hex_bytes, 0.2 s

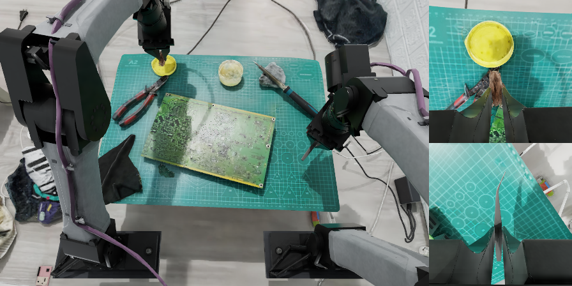R 238 550 221, 22 94 24, 76 -1 -65, 8. L -136 535 457, -2 94 35, 100 1 2, 11. Camera 622, 0 93 37, 100 0 0

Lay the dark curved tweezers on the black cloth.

800800800800800800FFF8437E68997D7802886FFF
